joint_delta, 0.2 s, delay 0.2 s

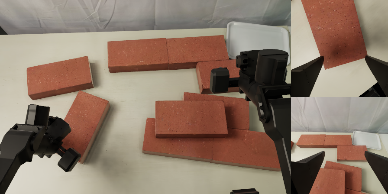R joints 0 69 74 -43 -1 0, 352 -298 309, 78 1 -62, 1 -100 -1, 86. L joints -10 73 45 -50 9 30, 228 235 86, 18 -19 -96, -66 -75 3, 86. Camera -13 -17 975, 41 -3 -91, -7 -100 0

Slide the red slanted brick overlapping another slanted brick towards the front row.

R580628583516472416500 L500500501500500499500
